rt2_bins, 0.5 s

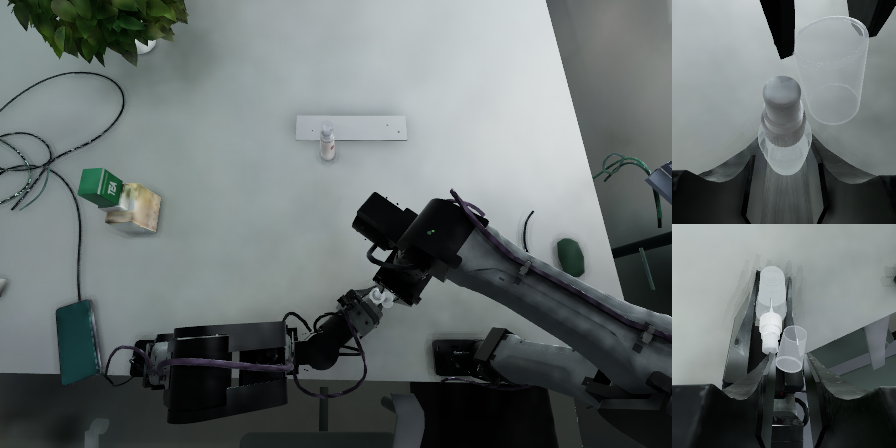R 122 -110 133, -2 -5 -100, -61 -79 5, 23. L 126 -99 31, 63 -77 -11, -77 -63 0, 30. Camera 53 -6 729, 32 0 -95, 0 -100 0

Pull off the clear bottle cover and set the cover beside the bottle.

0 126 121 128 127 128 128 255 130 129 128 128 128 128 255
